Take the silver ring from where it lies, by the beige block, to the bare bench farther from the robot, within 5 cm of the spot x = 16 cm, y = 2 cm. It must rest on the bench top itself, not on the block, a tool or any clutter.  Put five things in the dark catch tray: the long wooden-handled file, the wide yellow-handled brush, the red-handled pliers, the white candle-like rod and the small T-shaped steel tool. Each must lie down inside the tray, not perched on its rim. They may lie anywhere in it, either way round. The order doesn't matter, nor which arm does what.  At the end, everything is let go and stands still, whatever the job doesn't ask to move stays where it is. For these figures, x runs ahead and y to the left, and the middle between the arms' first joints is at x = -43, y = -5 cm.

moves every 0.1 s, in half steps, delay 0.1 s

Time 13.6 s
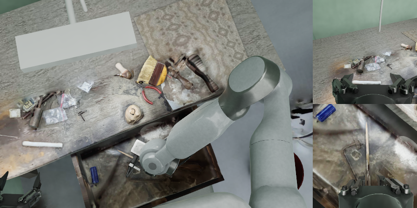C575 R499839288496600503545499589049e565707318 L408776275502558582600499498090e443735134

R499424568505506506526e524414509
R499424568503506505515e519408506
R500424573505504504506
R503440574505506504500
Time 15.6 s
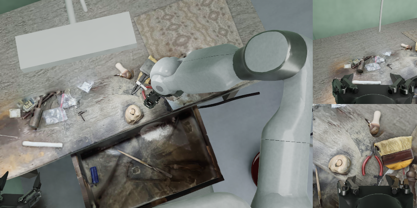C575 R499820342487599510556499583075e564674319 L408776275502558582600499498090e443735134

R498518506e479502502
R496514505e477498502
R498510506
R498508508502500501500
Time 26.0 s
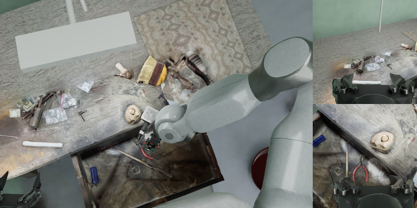C575 R497819312479597508542501591089e577683318 L408776275502558582600499498090e443735134

R510488567e493462496
R506492571506500502500
R504496572
R508498565e490480499
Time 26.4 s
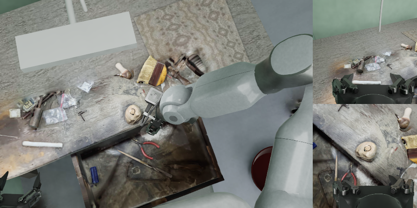C575 R498818325478597510542501591089e578678317 L408776275502558582600499498090e443735134

R507498569503502503500e484478499
R506498573
R508498567
R506498566504498501500
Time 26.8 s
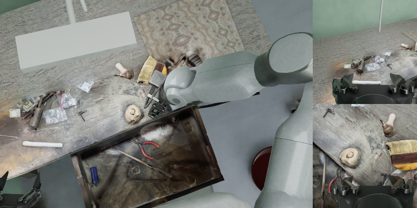C575 R500818338476597511543501590089e577675317 L408776275502558582600499498090e443735134

R505498570
R508498565e477488502
R505500562501500502500e472488502
R505500562
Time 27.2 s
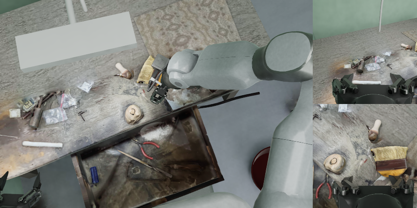C575 R500818349474596510542502591089e574675318 L408776275502558582600499498090e443735134

R507498562504500501500
R501500538
R500512523
R495520517502500501500e476508505
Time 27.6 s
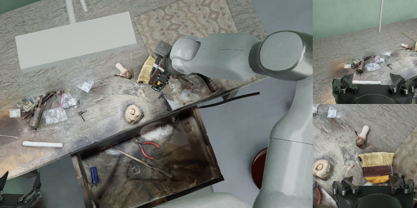C575 R501818359473596512542500591089e572675318 L408776275502558582600499498090e443735134

R495520517e476508505
R497516512
R495514511501498502500
R496512507
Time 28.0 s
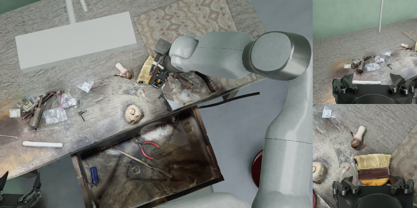C575 R500821362472595513542500591089e569677319 L408776275502558582600499498090e443735134

R500510506
R498508508
R496508507
R496508505
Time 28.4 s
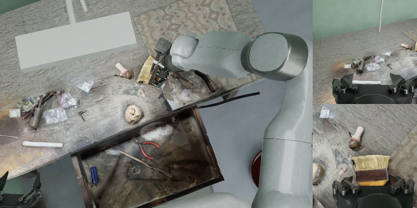C575 R500823363472595513542500591089e568679319 L408776275502558582600499498090e443735134

R497506503
R496504501
R496502499
hold
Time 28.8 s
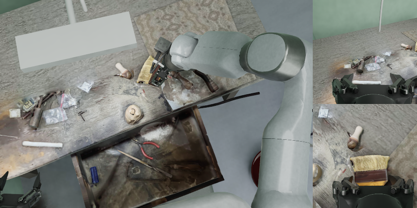C575 R500823364472595513541500591089e568680319 L408776275502558582600499498090e443735134

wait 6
R501504498500498500500
R499508496500496500500
R502510494500494500500
R503508497
R502508501
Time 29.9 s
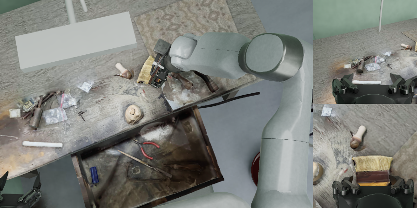C575 R500825363471595512538500592089e567681320 L408776275502558582600499498090e443735134

R499508502
R500510500
R500508500
R500508500
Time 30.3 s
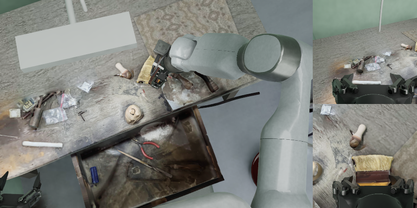C575 R500826363471595512538500592089e566682320 L408776275502558582600499498090e443735134

R498510499
R497514497
R500500500
R500500500
